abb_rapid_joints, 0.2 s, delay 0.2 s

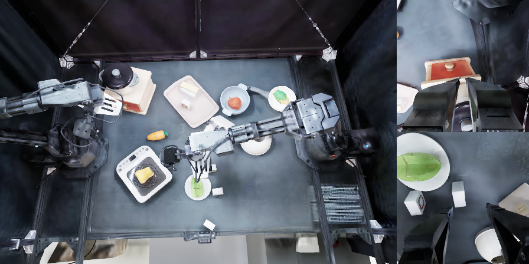R joints 8 29 -18 -1 84 6, -69 -5 94, 3 -11 -99, 100 5 2, 44. L joints 14 -35 39 17 90 120, 110 328 198, 27 14 -95, 27 94 21, 6. Camera -275 18 974, 34 -1 -94, -3 -100 0
T_ROB_R: MoveAbsJ [7.8,29.0,-17.9,-0.7,84.0,5.8], vmax, fine, tool0;
T_ROB_R: g_MoveTo 43.8;
T_ROB_L: MoveAbsJ [13.7,-34.6,38.6,17.5,89.9,119.7], vmax, fine, tool0;
T_ROB_L: g_MoveTo 5.8;

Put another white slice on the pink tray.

T_ROB_R: MoveAbsJ [9.2,28.2,-16.5,-0.3,85.2,4.5], vmax, fine, tool0;
T_ROB_R: g_MoveTo 44.2;
T_ROB_L: g_MoveTo 5.9;
